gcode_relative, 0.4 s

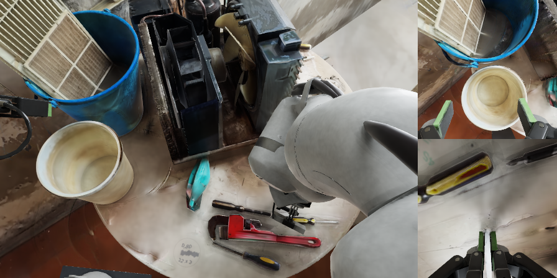R 337 -213 22, 21 -8 -97, 36 93 0, 11. L 343 363 378, 45 1 -89, -1 -100 -1, 90. Camera 99 -25 837, 41 8 -91, 9 -99 -5

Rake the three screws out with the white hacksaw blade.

T1 G91 G1 X0.2 Y-0.3 Z0.1 A0.0 B0.0 C0.0 S0.0
T2 G91 G1 X0.0 Y0.0 Z0.0 A0.0 B0.0 C0.0 S90.8
